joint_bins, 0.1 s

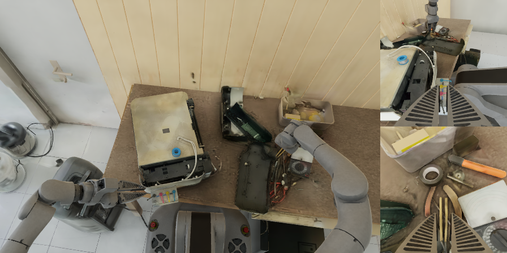R joints 21 -44 -124 -65 162 -15 -49, 650 -398 54, 27 -22 -94, -65 -76 -1, 27. L joints 141 69 -59 -119 -42 8 -62, 337 243 229, 24 -74 -62, -96 -28 -4, 14. Camera 40 49 1277, 50 2 -87, 6 -100 1

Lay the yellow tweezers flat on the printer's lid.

123 133 128 139 128 125 132 58 128 128 128 128 128 128 128 30
